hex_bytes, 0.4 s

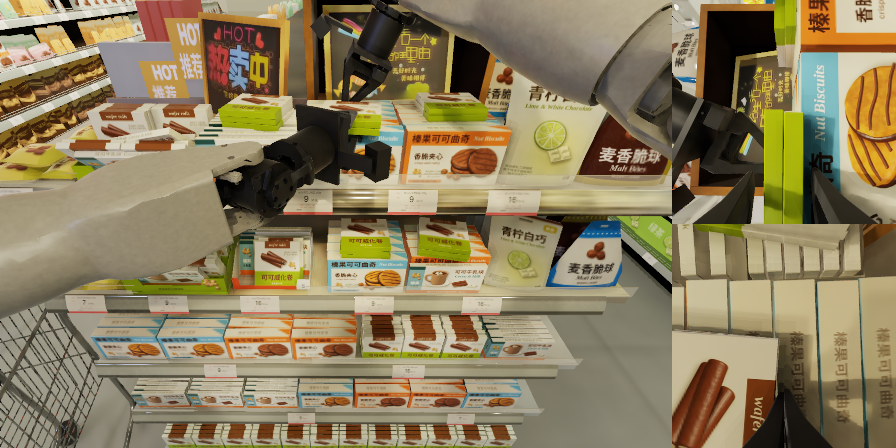R 22 172 604, -42 91 2, 4 0 100, 0. L 23 179 502, 53 -1 85, 0 100 1, 35. Base. Head 0 36. Camera 281, 0 59 81, 100 0 0

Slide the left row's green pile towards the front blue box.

81278781181A82A80DFFF80080080080080080099B800800800800800
